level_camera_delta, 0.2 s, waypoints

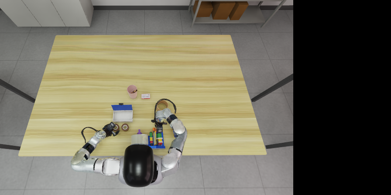R 86 1069 242, -1 98 -18, 100 2 6, 20. L -220 1073 234, 41 77 50, -77 0 63, 67. Camera 1101, 0 92 40, 100 0 0

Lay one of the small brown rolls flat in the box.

R500500500500500500480 L500500501501500500487
